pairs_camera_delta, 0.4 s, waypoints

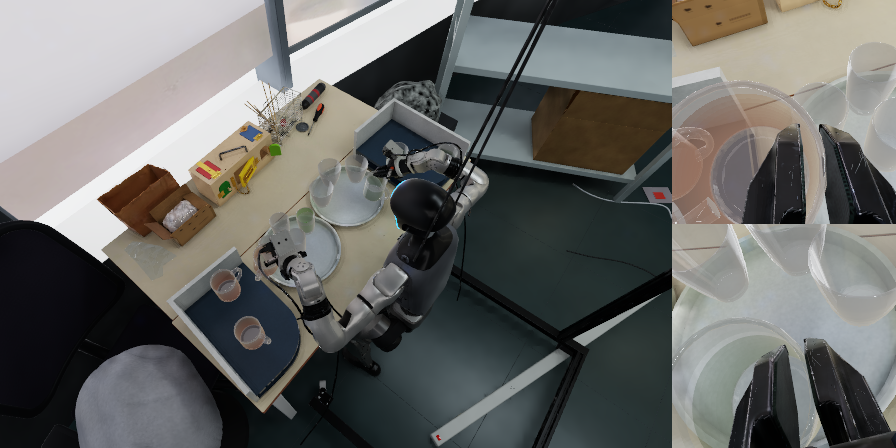R 138 -174 1303, -77 10 63, 31 -80 52, 9. L -169 67 1056, -53 -34 78, 82 -41 38, 9. Camera 1164, 0 -52 -85

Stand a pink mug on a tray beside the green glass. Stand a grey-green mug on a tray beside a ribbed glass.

R: position x=-101 y=+40 z=-20 rotation rx=+0.2 ry=+1.9 rz=-1.8 grip=-9 | L: position x=+125 y=-68 z=+77 rotation rx=+0.9 ry=+15.0 rz=+24.7 grip=-9
